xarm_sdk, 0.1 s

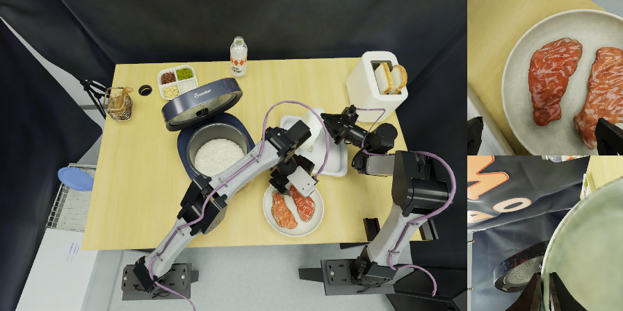R 469 -236 183, 57 82 5, -13 15 -98, 6. L 263 -139 118, -31 -44 -84, -63 76 -17, 81. Camera 17 57 939, 40 1 -92, -2 -100 -2
right.set_servo_cartesian([469.0, -236.0, 182.9, -86.9, 11.3, -34.5])
right.set_gripper_position(53)
left.set_servo_cartesian([263.4, -139.1, 117.9, -168.4, -30.7, -146.6])
left.set_gripper_position(768)

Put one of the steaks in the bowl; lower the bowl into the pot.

right.set_servo_cartesian([470.6, -239.7, 194.1, -85.7, 9.5, -35.3])
right.set_gripper_position(0)
left.set_servo_cartesian([261.2, -137.2, 113.1, -170.0, -32.3, -145.7])
left.set_gripper_position(761)
